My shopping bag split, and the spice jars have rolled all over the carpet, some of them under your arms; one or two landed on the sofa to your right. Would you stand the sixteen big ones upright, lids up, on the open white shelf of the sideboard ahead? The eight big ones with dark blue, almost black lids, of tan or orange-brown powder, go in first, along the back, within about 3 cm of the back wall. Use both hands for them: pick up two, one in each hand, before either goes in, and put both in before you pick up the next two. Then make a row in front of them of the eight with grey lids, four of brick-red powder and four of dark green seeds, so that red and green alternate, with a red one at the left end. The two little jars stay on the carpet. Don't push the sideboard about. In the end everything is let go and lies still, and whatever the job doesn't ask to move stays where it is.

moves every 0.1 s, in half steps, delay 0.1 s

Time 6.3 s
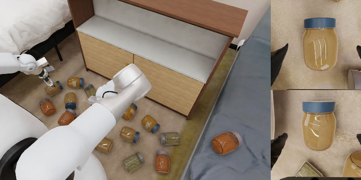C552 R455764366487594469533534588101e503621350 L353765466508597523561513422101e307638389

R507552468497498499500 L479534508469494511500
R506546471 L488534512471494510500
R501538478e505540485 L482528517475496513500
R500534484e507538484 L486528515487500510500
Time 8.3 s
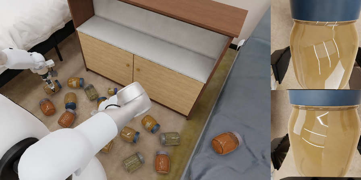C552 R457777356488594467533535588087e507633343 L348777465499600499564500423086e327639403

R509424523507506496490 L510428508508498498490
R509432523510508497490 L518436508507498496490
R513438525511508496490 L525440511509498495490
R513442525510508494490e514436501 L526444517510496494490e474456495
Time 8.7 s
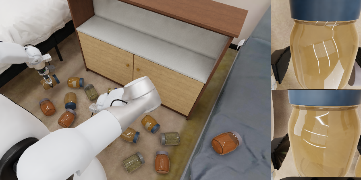C552 R459764360490596473538528588087e513623341 L349764467500600505565503424086e319629402

R515446529512510493490e507432508 L525448515513496495490
R523446538517510490490 L530448519516496495490
R525444541519514489490 L539448519516494493490
R522452533515514491490e499434505 L539454519515496491490
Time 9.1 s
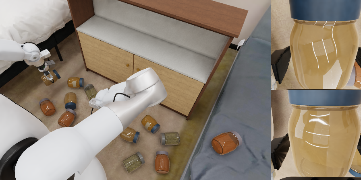C552 R462755366494599484549517586087e515612341 L354755470503599515569509428086e314623400

R521460527514510492490e496444505 L533460516514496492490e488474496
R510476517509502495490 L518476510507498496490e497480502
R502488508 L507488508
R499496503 L501496506
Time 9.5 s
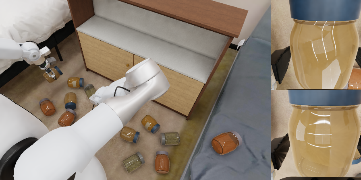C552 R465750369497599490553510584087e515605341 L358750471506598520570510429086e311620399

R499498503 L500498504
R498498504 L500498504
R498498504 L500498504
R499498503 L500498504
L502498503
L504498502
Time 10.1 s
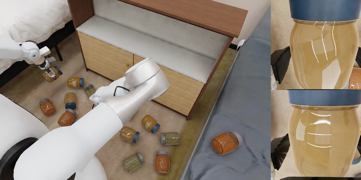C552 R465750369497599490552510585087e515604341 L358750472506598520570510429086e311620399

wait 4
R507484512 L508488505
R513470522502502499490 L515478510
R527448545509508495490e488436503 L531460517505498497490
R534430554513512495490e487418498 L540448520507498496490
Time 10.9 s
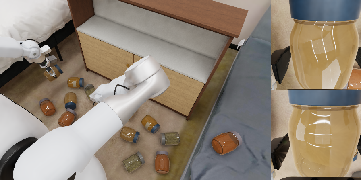C552 R467745372497600491555509583087e515599340 L361746474506597522571511430086e311618399

R541422562522516489490 L548434522514496492490e492470498
R541424562528522488490 L550426529521492492490
R533432548527524491490e510442471 L551428523523492488490
R531436544528524493490e501440478 L556430520526492485490
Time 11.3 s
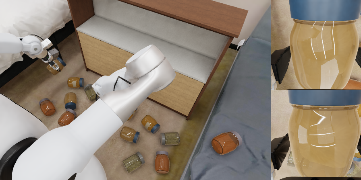C552 R474731384504600509567491574087e516587337 L370732479510593535575516436086e309615398

R535436547530522492490 L554428521526492485490
R533438548529522494490 L553430519524492486490
R530442543527522495490e498456480 L556428520526492485490
R528444544528522497490e490454487 L556428520526494485490
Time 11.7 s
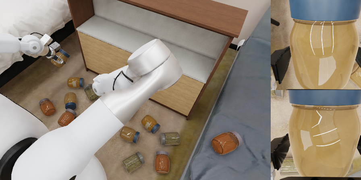C552 R480719394511595528577474558087e517579332 L380718485516583553581520445086e306613395

R531444544527518495490 L554430517526494485490
R530446543528518497490 L554430517525494483490
R529446541528520500490 L556432516525494483490
R529448541527520502490 L554432517525494483490
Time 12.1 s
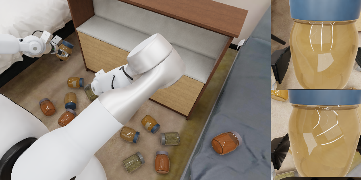C552 R486708403518587545583462540087e518575328 L391703490521569569586520453086e305613395

R529448545529520501490 L558432515525494483490
R530448543529520501490 L558432515525496483490
R527450542530516503490 L558432512525496483490
R529454541531516505490 L557432513525496483490
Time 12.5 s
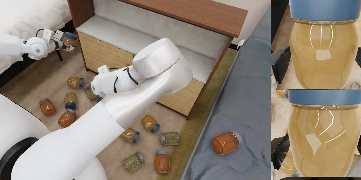C552 R492696412524576560588456520087e521575324 L401689494525552582591517462086e308614397

R532454542529518506490 L560432511525498480490
R530456543529516506490 L559432509525498480490
R532454546531514505490 L552440506522498482490
R533456543529514506490 L552446506520498486490
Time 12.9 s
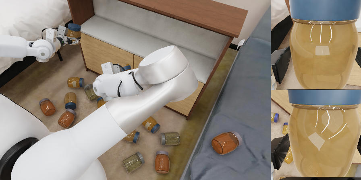C552 R498686421529562573591458501087e525578321 L412674497528532590594511467086e312617400

R533456543530514508490e521534485 L543454505516500488490
R534454545533514508490e522538487 L538460505514500489490e518522510
R537460543531514509490 L528470516514498489490e521524511
R536462544530512508490 L530478524513500487490
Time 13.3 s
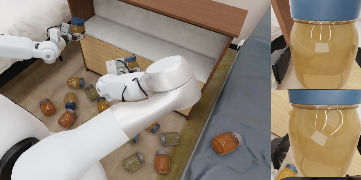C552 R503676430532546582592465484087e528584320 L420666499530519594595507468086e317620403

R535460547531510509490 L527488537514500489490
R535460547531510509490 L526490547514500489490
R538464547531508509490 L523496554513498490490
R537466550531506509490e510550501 L519498556514498492490
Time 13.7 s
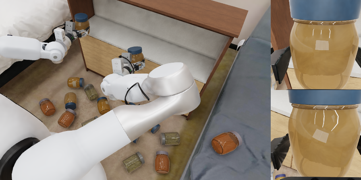C552 R509667440535529589593476472087e529590320 L425663507531508595595502469086e324624406

R537476555532506511490e508560505 L519502556510500494490
R538486556532508511490 L515506556507500496490
R537500557527506510490 L513502557505498497490e535528507
R528504563524502509490e496578516 L513502557e535528507
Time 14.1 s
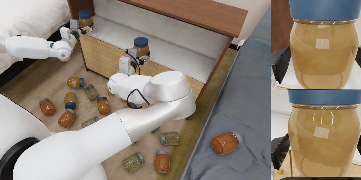C552 R516662451537511592593490464087e529601322 L429664518531501595595501469086e332628409

R527504565520502507490e494582513 L515504556
R534512561516504507490 L513504557
R532514562509502504490 L515502556
R527510565e482556520 L516498558
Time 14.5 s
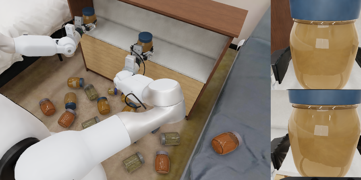C552 R522662464537501593593498463087e527613326 L433665529531501595595501469086e340632411

R527504568e481554518 L516496558
R531508563 L514498559
R532512562 L512498556
R527506565 L510496552
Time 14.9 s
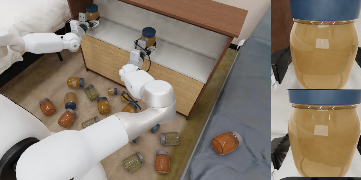C552 R527664477537501593593498463087e522621331 L437666540531501595595501469086e349634413

R526502566e460542535 L507496540
R523502563e457544533 L503496528e527514498
R518506538 L502496515e512512497
R513508530 L500502512
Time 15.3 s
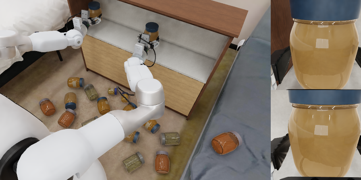C552 R532664488537501593593498463087e516627337 L438665546530501595595501470086e356635413

R511506533 L504504511
R509500523 L504504507
R506502515 L502504508
R506506515 L502506511
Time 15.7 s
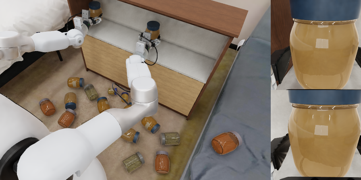C552 R533665493537501593593498463087e511629341 L439666548530501595595501470086e359636413

R508510514 L502508511
R505512513 L503510510
R502508508 L501506506
R503508505e488520503 L500506504
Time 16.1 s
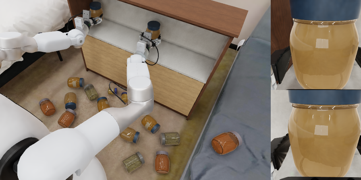C552 R534666495537501593593498463087e508631343 L439668550530501595595501470086e362637413

R504510507e486522504 L500508504
R507514503 L502508503
R504516502 L501510502
R500514504 L501510502
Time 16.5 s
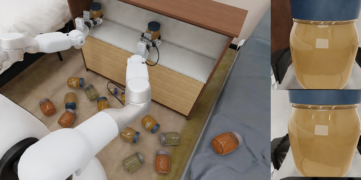C552 R535668496537501593593498463087e506634343 L439670551530501595595501470086e363638413

R501510502 L500508500
R500504500
hold
hold
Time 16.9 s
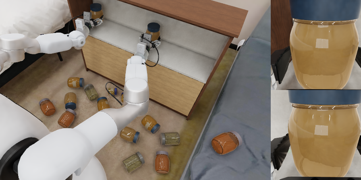C552 R535670497537501593593498463087e505635344 L439671551530501595595501470086e364639413

hold
hold
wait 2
R500500500503500501514 L500500500500500500514
R500500500503500501510 L500500500500500500510
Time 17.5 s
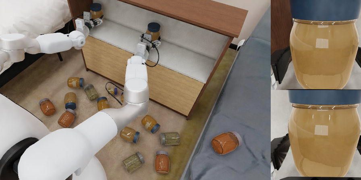C552 R535669497537500593593499463088e505635344 L439671551530500595595501470087e364639413

R500504500498500501507 L500502500500500500508
R499508498 L500506500
L500508500
R504502500 L500506500
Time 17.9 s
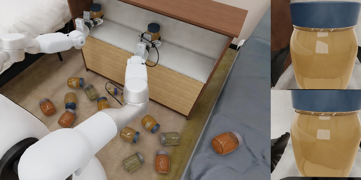C552 R535669497537500593593499463096e505635344 L439670551530500595595500470095e364639413

L499506498
R493502484 L493502481
R483500468 L487500463
R480498451 L486500445
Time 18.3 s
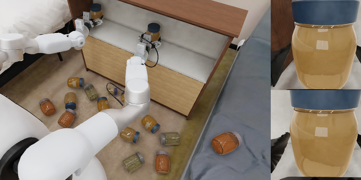C552 R533670494537501593593499463096e508634341 L438670548529500596596500471095e359638412

R484494442 L484500435
R481496437 L485500428
R481494437e550498447 L485498428
R478496436499498503500e546500445 L485498428500502507500
